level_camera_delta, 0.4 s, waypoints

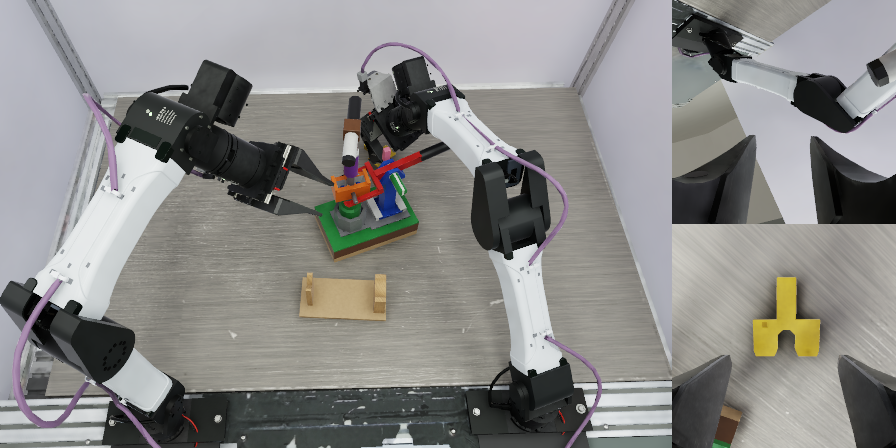R 99 902 726, -40 81 43, 73 0 68, 79. L -33 624 414, 67 74 8, 37 -43 82, 39. Camera 959, -1 86 51, 100 1 0

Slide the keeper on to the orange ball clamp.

R492516512502500500501 L500500500500500500500
